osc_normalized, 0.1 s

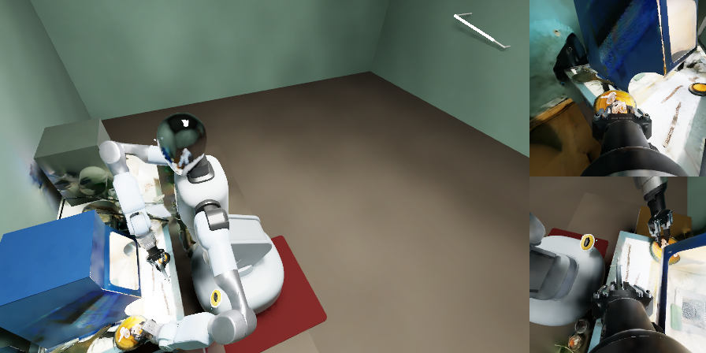R 282 40 105, -8 31 -95, 97 25 0, 22. L 438 254 42, 60 -52 -61, -66 -76 -1, 42. Camera 41 835 1366, -28 -68 -68, -93 38 0

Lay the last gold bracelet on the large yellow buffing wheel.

[0.005, 0.019, -0.001, 0.004, 0.002, 0.002, 1.00, 0.003, -0.003, -0.011, 0.000, 0.000, 0.000, 1.00]
